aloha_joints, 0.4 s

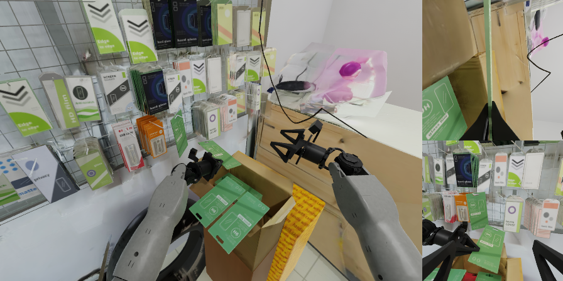R joints -22 -21 3 93 -28 -18 47, 711 -174 1383, 59 79 14, 80 -60 0, 89. L joints 30 13 -21 -79 106 31 -26, 787 25 1222, 69 -66 -29, 8 -34 94, 3. Torso joints -345. Base. Camera 151 59 1737, 84 1 -54, -1 -100 -2
[0.518, 0.221, -0.361, -1.377, 1.858, 0.543, -0.455, 0.03, -0.393, -0.369, 0.049, 1.617, -0.494, -0.320, 0.825, 0.99, -0.345, 0.000, 0.000, 0.000]

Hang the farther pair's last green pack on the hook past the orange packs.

[0.487, 0.300, -0.419, -1.492, 1.650, 0.461, -0.379, 0.00, -0.393, -0.369, 0.049, 1.617, -0.494, -0.320, 0.825, 0.98, -0.345, 0.000, 0.000, 0.000]
